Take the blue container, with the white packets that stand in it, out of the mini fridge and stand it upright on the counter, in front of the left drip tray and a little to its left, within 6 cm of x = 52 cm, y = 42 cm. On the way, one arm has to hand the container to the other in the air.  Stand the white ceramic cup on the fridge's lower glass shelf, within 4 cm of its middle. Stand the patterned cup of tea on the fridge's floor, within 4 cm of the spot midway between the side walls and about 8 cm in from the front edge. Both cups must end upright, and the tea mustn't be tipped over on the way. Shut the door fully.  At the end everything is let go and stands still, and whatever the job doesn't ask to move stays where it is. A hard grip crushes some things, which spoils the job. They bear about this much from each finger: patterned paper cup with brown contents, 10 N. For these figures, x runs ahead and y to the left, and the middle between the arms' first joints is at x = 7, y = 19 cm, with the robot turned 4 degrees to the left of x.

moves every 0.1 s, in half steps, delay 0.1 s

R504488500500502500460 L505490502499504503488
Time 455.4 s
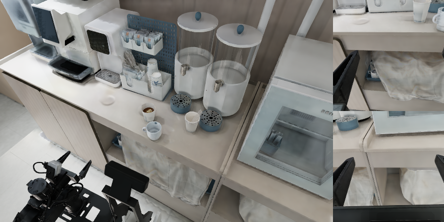C548 R564693291542500591591505459102 L413693362539500592592501461101

R510474502500504500460 L510480502499506503487
R524442508499510498460 L529460510495516507492
R536414514499514498472 L544444517493522512500
R545392534499516498484 L566434535489530514500
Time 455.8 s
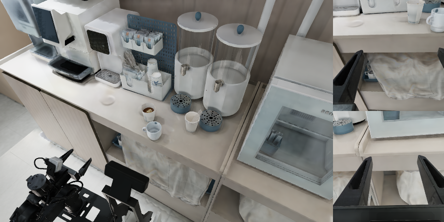C548 R568685292549501587587505451046 L418687364548505587587503452089

R549380552499518498495 L577432549487532515500
R553386572497522499500 L593444564486536518500
R551392587498522496500 L591454578487532515500
R526410618496510497500 L604478585486536513500
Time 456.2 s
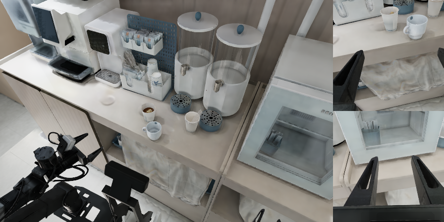C548 R578663304560500580580504440042 L435676374567517572572507431089

R536422620497522499500 L607494593488534512500
R515444637496520497500 L609520592486534513500
R505458644496520497500 L610534589487534511500
R486486651496518497500 L607556584488532508500
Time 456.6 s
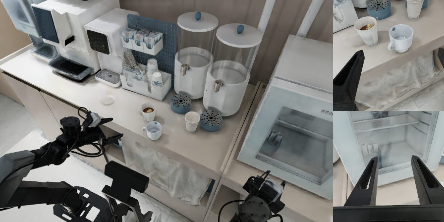C548 R584651327574501568568502426042 L456677390581527552553505415089

R477500649497520499500 L605570578488532508500
R459526644497518499500 L588576562488528508500
R449538638499516498500 L572572552491522504500
R444550614497514499500 L547552533495514503500
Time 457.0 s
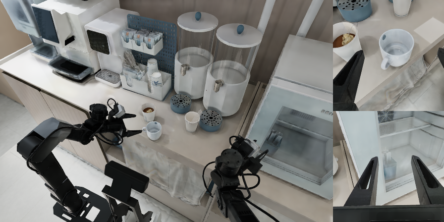C548 R579654353583500556556502417042 L473690403588534533535500406089

R445552593497512499500 L530534521498508501500
R458536560499508498500 L515516508
R470522539 L506502504
R485508516 L504500503
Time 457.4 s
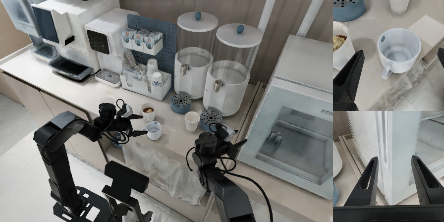C548 R571663366587501550550499413042 L477695405589534529532499405089

R492500506
R496496502
R496496502
R496496502
R496496502
hold
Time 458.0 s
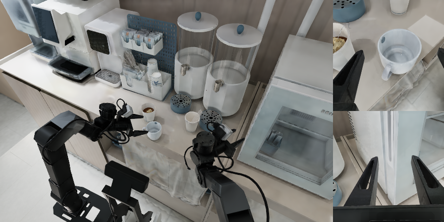C548 R570663367586500550550500414042 L477695405589534529532499405089

hold
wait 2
R515502504500508500500 L504514500500506500500
R529504510500514500500 L507528501500510500500
R556510520500522500500 L516558506498510501500
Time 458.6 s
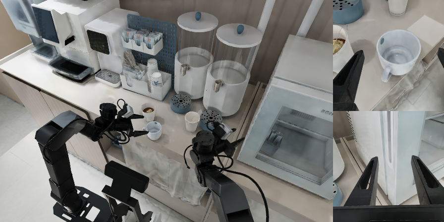C548 R571662367588500548548501412042 L478696405590533527529500404089

R575512522498528501500 L525580510498508501500
R569512513497522499500 L533584508496504502500
R554506505499514498500 L543574506
R539504499500508500500 L538546506
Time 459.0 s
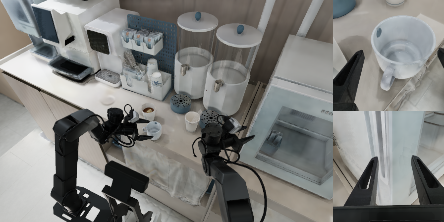C548 R583664371594500534534499406042 L485710407591533523524501403089

R535500494501506502500 L531532505
R521500497 L518512505498500501494
R512500497 L507504501500500500494
R510500497 L499500503500498500488
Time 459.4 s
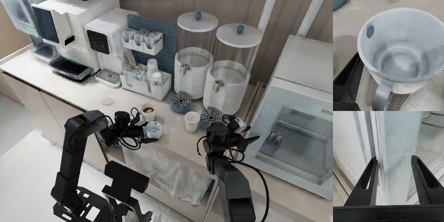C548 R587664370595500533533500405042 L489713408592534522523500403084

R508500498 L498500501498498501488
R508500498 L497500499498498501488
R510500497 L497502499498500501488
R508500498 L499502498498500501488
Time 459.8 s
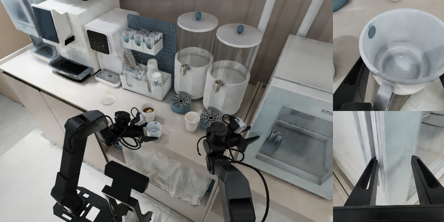C548 R587664370595500533533500405042 L489713408591534523524500403068

R507500497 L500500500500500500488
R510500497 L499500498498500501494
R508500498 L500500500498500501494
R507500497 L500502500498500501494
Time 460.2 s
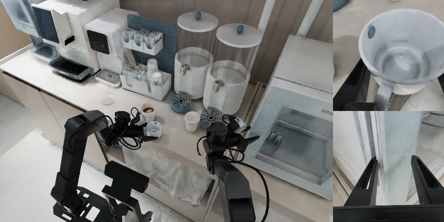C548 R587664370595500533533500405042 L489713408591534523524500403068

R507500497 L500502500500500500504
R508500498
R508500498
R507500497
R507500497
R508500498
R508500498
R502500486 L500486500
R495500476500498500500 L500472500
R485498456500494500500 L506446488500504500500
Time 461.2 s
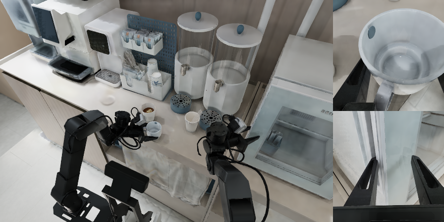C548 R586664369594500534534500406042 L488713408591536522524499403068

R477498442500494500500 L514418482503510496500
R472498423500492500500 L533392453506524495500
R469498408502488499500 L546386429506534495500
R470498388502484499500 L566388411505544496500
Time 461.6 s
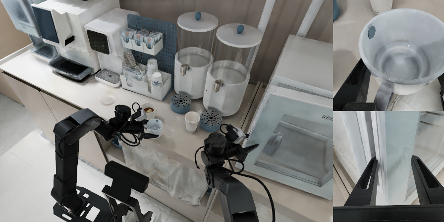C548 R582664359592500539539499408042 L492701401592537512514496401068

R473498375500482500500 L575392408507548497500
R483496368500478500500 L583408400507554497500
R490496369503474501500 L586422392505558496500
R501498373503476501500 L587446391502560495500
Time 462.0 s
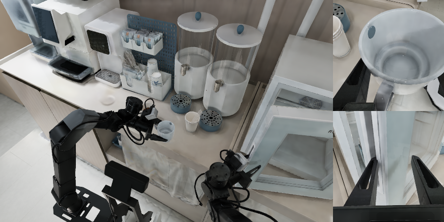C548 R577664337585501552552499415042 L505684382591536481480498402068

R508498378503480501500 L589468395500560496500
R512500396503486501500 L575484417501548497500
R514498409503490501500 L563486436503538496500
R489500436502482499500 L539486461503524496500
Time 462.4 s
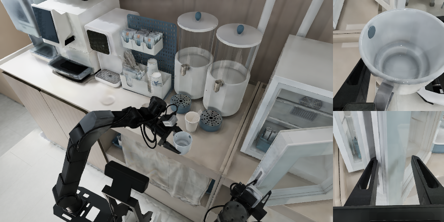C548 R578664314577501564564499423042 L522680362577535446443497418068

R463500456503472501500 L525484479503514496500
R444496507500474500500 L511488490501506497500
R440488547498482501500 L505492497
R442494592497500499500 L502494499
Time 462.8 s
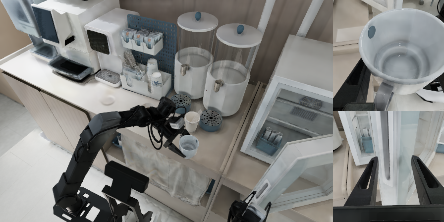C548 R571662312568500573573501432042 L525679359574535443439498421068

R448502614499514498500 L500494500
R492518608495526498500 L500492500
R536522587495532498500 L500492500
R560506513500522500500 L500494500
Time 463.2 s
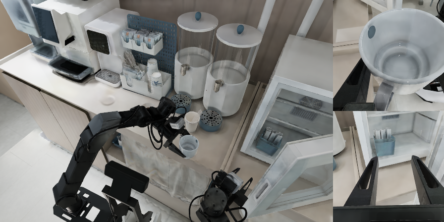C548 R569663331578500562562500422042 L525678359574535442439498421068

R559498456500508500500 L500496500
R547494408503494501500
R534500395502486499500
R538504382500490500500
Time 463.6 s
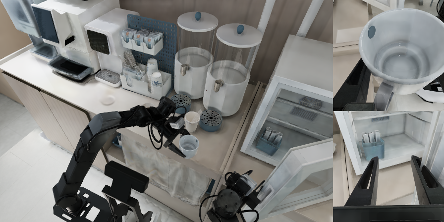C548 R577663320576500565565500424041 L525678359574535442439498421068

R538506386500492500500
R543504391500506500500
R548504392502520499500
R546504407500530500500
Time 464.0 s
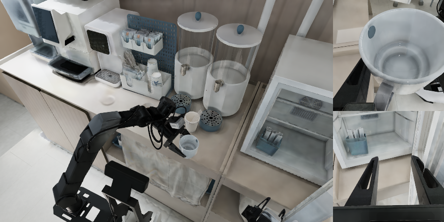C548 R585664299576500565565500424041 L525678359574535442439498421068

R546500416500538500500
R530500443500530500500
R520500459500522500500
R500502491500502500500
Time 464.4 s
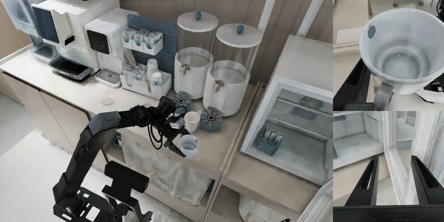C548 R591664288587500549549500413041 L525678359574535442439498421068

R491502509500490500500
R466502536500466500500
R450502549498454501500
R427498555500440500500
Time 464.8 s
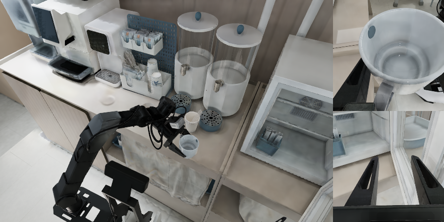C548 R586664292578501562562500422041 L525678359574535442439498421068

R412498561499430498500
R403490571499426498540
R404484577497426499540
R407476598495428498540
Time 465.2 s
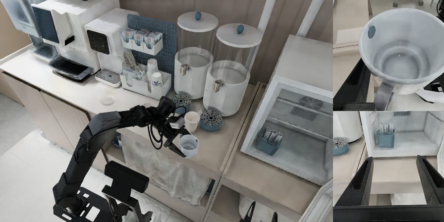C548 R570663304543500590590500457064 L525678359574535442439498421068

R425470607494438496528
R423478622492432497516
R428486622492432497505
R437502613493434499500
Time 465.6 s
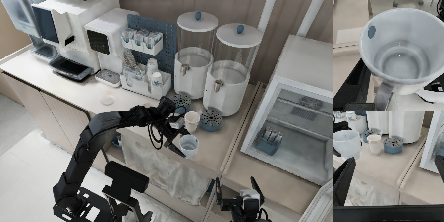C548 R552657325494503600600498506101 L525678359574535442439498421068

R440512605496432500500
R450528591496434502500
R458538583495434503500
R472544562496440502500
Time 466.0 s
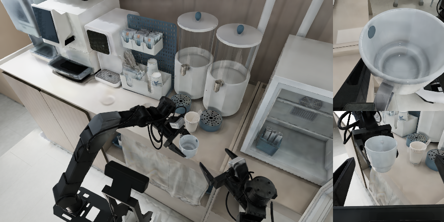C548 R539659343447504585585498553101 L525678359574535442439498421068

R482544546499448503500
R493536528499466503500
R497526517499478503500
R499510507501488502500
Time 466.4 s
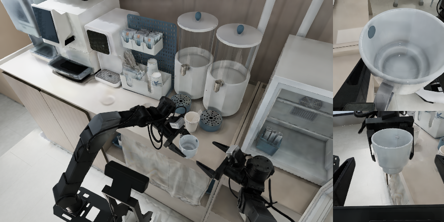C548 R536666350423504564564501577101 L525678359574535442439498421068

R499504503
hold
hold
hold
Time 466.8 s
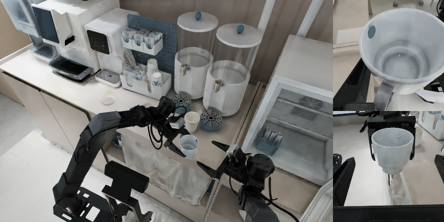C548 R536667351421503561561500579101 L525678359574535442439498421068

hold
R488504508
R479508517
R460516533
R448520543
R439518545
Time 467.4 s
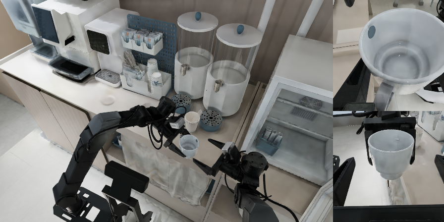C548 R530669356422503562562501578101 L525678359574535442439498421068

R440510542
R452504530
R462502523
R479502512500500500494
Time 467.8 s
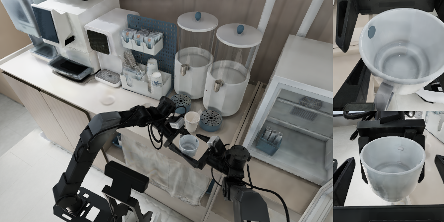C548 R522671362421504561561501579101 L525678359574535442439498421068

R489500505500500500494
R498498501502500499488
R498498501502500499488
R498500501500500500488
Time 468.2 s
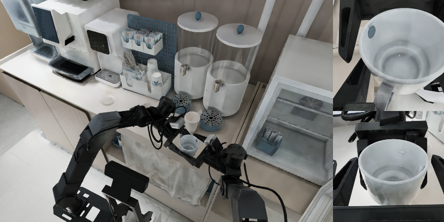C548 R521671363421504561562501579087 L525678359574535442439498421068

R498498501500500500488
R498498501502500499488
R498500501500500500488
R500500500500500500488
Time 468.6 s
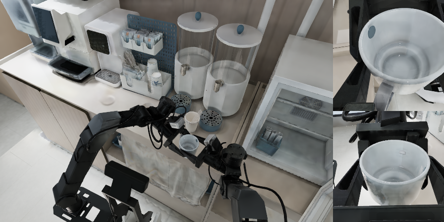C548 R520671363421504561561501579074 L525678359574535442439499421068

R500500500500500500488
R500500500500500500494
R500500500500500500494
R500500500500500500494
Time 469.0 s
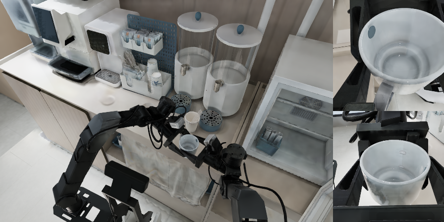C548 R520671363421504561561501579073 L525678359574535442439499421068

R500500500500500500504
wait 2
L499500498500500500534
L499500498500500500534
L500502500500500500524
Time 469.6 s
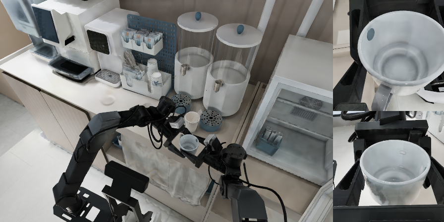C548 R521671364421504562562501579073 L525677359574534442439499421095

L501506502500500500506
L501506502
L501506502
L501506502
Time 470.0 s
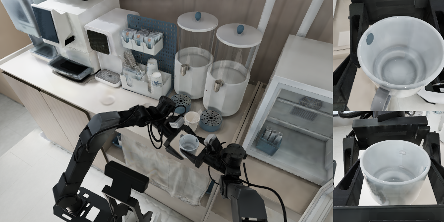C548 R521671364421504562562501579073 L525677359574534442439500421100

R509494491 L487504511
R521492483 L476502520
R554480469500506500500 L447504548499496503500
R580472459500514500500 L422500569499492503500
R613464463502538499500 L408506589498474501500
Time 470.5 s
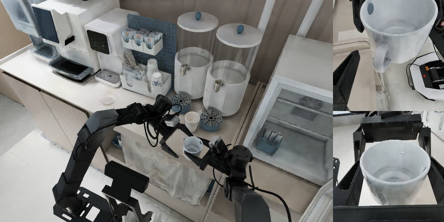C548 R526669360422504562562502578073 L518678364574534442438500422100

R631464472504558498500 L407512596498458501500
R640466481502570499500 L398520601498448501500
R639470484500572500500 L394524607500442500500
R637470485500572500500 L389528611500438500500
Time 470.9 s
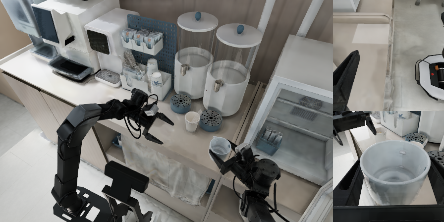C548 R551663355451504587587501549073 L501680383587534464462500407100

R636468483500572500500 L389528611500438500500
R634466484502570499500 L389528611500438500500
R635462486502570499500 L389526611500438500500
R640462496502570499500 L395530613499436503500
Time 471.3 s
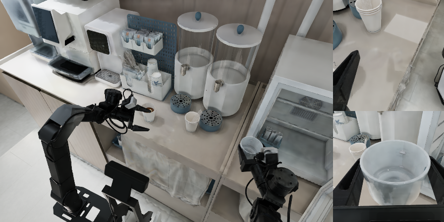C548 R578658353499505600600501501073 L480685405594534504504500400100

R642460505502568499500 L404534618499434503500
R643464520502560499500 L457538599500442500494
R643476533502554499500 L507546579500450500494
R633488560502540499500 L535544541498472501492
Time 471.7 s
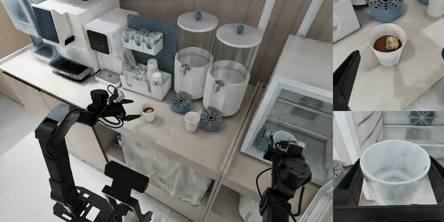C548 R609651355548504588588500452073 L467691429581534548551501414096

R623496580500526500500 L536530520498488501494
R611500591501516502500 L519514511500494500500
R604498592503512501500 L507504505
R588496586504506498500
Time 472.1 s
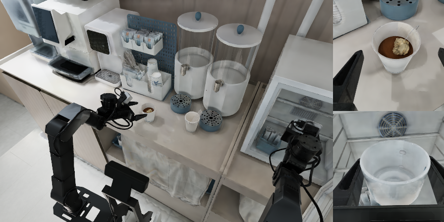C548 R628652370558506582582500442073 L471695431578534552555500417090

R578494582
R566494572
R559492567
R546490549
